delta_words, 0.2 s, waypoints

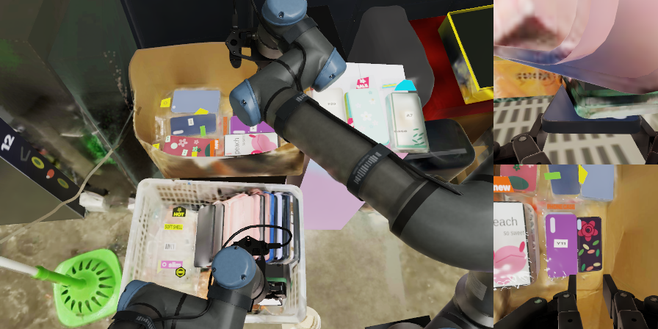R 37 799 605, -11 97 22, -1 -22 98, 27. L 33 992 91, 19 98 -7, 98 -19 0, 76. Camera 1762, 0 91 41, 100 0 0

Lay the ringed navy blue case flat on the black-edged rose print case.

R right 0 close 1 L left 1 up 17 away 1 tipaway 0 close 40
